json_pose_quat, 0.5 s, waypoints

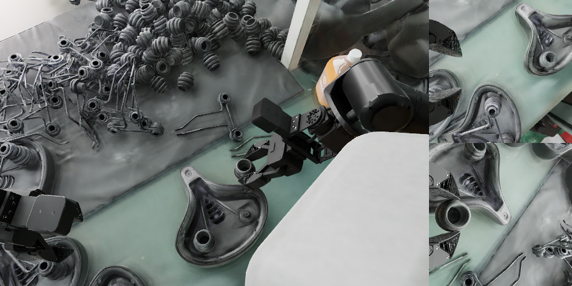R 331 -109 136, 30 47 -83, 69 -70 -15, 50. L 370 262 229, -17 -19 -97, -77 64 0, 50. Camera 145 87 873, 35 -22 -91, -52 -85 0
{"right": {"position": [0.331, -0.109, 0.136], "rotation": [0.172, -0.893, -0.344, -0.234], "gripper": 0.050}, "left": {"position": [0.370, 0.262, 0.229], "rotation": [0.117, 0.421, -0.898, 0.053], "gripper": 0.050}}

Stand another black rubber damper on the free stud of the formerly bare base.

{"right": {"position": [0.266, -0.068, 0.133], "rotation": [0.215, -0.842, -0.452, -0.200], "gripper": 0.008}, "left": {"rotation": [0.117, 0.422, -0.898, 0.053]}}
